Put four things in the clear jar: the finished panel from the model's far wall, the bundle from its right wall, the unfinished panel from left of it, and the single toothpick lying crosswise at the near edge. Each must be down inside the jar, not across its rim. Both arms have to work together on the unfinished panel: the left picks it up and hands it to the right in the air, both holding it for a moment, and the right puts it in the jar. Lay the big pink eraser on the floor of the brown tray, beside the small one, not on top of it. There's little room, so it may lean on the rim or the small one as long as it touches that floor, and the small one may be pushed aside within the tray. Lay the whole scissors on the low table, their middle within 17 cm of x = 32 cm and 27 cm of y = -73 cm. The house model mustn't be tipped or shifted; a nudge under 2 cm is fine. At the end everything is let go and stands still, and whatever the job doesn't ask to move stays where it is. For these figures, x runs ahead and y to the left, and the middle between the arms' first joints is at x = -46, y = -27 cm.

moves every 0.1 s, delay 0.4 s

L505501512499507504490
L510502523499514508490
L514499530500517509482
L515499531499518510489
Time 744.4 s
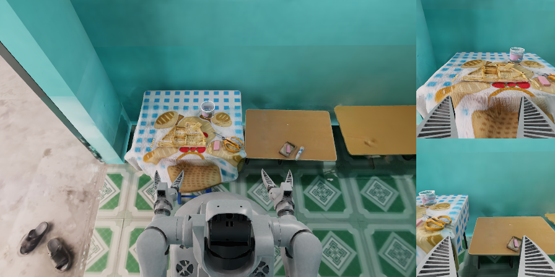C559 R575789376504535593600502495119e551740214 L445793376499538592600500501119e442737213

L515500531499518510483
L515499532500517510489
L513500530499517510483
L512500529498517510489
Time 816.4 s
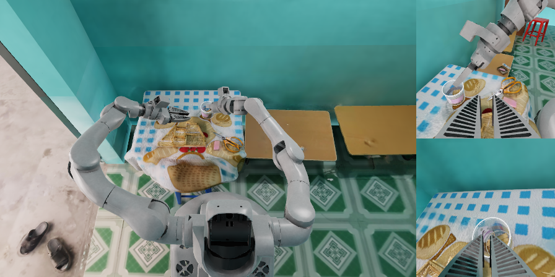C559 R493792476457573554590534526011e569740362 L468763437577558528533502406021e399675338

R522501471500489494511
R522502472500489494507
R524504473500489493500
R524504472500489493500
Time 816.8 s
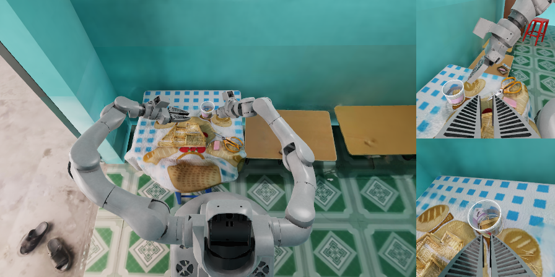C559 R501792465457577547589527538013e579740360 L468763437577558528533502406021e399675338

R524503474501490493500e530486494
R524504474501490493513e532483493
R524498477501490494513
R523499477501490494507
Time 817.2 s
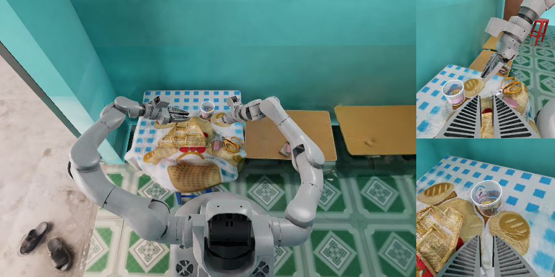C559 R509793453457581540583519552022e589738359 L468763437577558528533502406021e399675338

R523504473500489494500
R523506472500489493500e526483490
R521505475500490494500e525480490
R512494491502494497500
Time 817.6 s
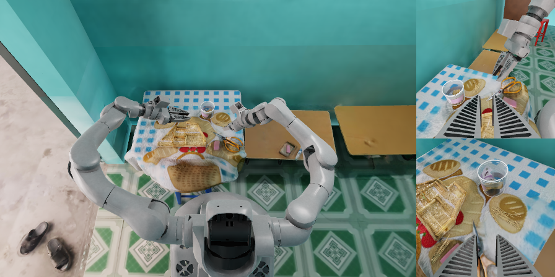C559 R518796442459585534576511564033e599733356 L468763437577558528533502406021e399675338

R509495492502495498500
R509501488501495497500
R510502488500495497500e513485493
R508501489500496498500e512482494
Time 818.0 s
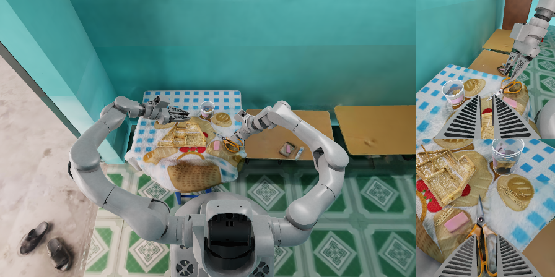C559 R526799431463589527567506574034e607728352 L468763437577558528533502406021e399675338

R505492499503497499500
R503495498502498500500
R502499496500498500500
R502499496500498499500e505489498
